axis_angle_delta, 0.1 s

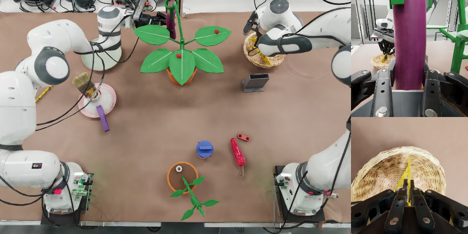R 709 -423 90, 30 -15 -94, 82 -46 34, 4. L 668 45 237, -22 -97 0, -97 22 0, 35. Camera -84 17 1053, 35 1 -94, 0 -100 -1

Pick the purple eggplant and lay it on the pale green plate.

right position: -0.5 -0.4 -1.0; rotation: -0.28 0.51 -0.82 1.3; gripper: 0.0
left position: 0.0 0.0 0.0; rotation: 0.87 -0.26 0.43 0.1; gripper: 0.0
